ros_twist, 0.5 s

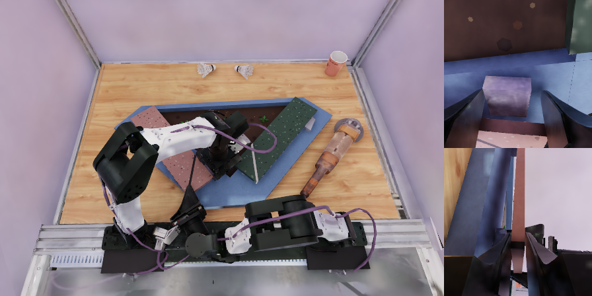R 122 142 74, 86 51 -8, 6 5 100, 13. L 210 71 52, 7 -4 -100, -79 -61 -3, 62. Camera -122 44 838, 46 -1 -89, -2 -100 0

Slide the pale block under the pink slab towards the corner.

right_twist: {linear: {x: -0.001, y: 0.000, z: -0.014}, angular: {x: 0.00, y: 0.00, z: 0.00}}
right_gripper: {position: 0.000}
left_twist: {linear: {x: 0.008, y: -0.009, z: 0.032}, angular: {x: -0.01, y: 0.00, z: 0.01}}
left_gripper: {position: 0.062}
